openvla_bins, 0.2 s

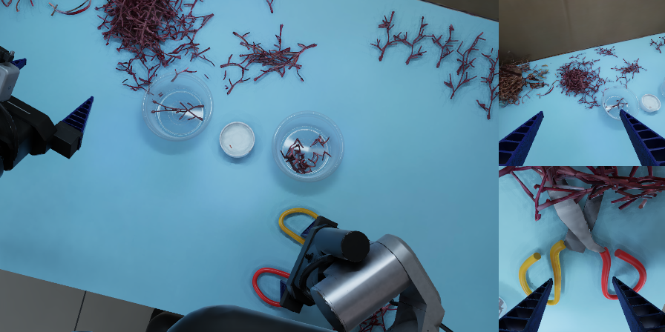R 75 153 990, -16 8 98, -41 90 -14, 82. L -258 -111 807, 39 -62 68, 87 49 -5, 103. Camera 1017, 0 -15 -99

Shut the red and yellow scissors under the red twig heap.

128 128 128 128 128 128 97 128 128 128 128 128 128 255
